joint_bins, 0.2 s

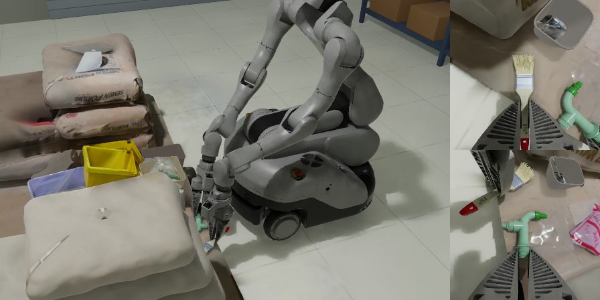R joints -24 4 -49 -46 -29 -31 32, 513 76 -9, 30 28 -91, 94 -22 24, 18. L joints 33 -4 -11 -62 -41 59 46, 491 228 -10, 16 5 -99, 51 -86 4, 14. Camera 910 1481 1320, -29 -77 -56, -94 35 0

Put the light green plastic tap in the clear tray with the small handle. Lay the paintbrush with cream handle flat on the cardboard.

128 128 128 128 128 128 128 0 126 139 144 130 138 142 104 0
